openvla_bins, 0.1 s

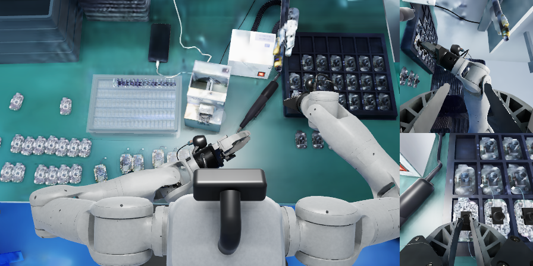R 343 -118 1249, 1 -21 98, 100 2 0, 15. L 135 11 1048, 86 -51 4, -14 -32 -94, 56. Camera 1195, 0 -32 -95

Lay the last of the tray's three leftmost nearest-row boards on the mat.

128 128 129 128 128 128 0 128 128 128 128 128 128 174
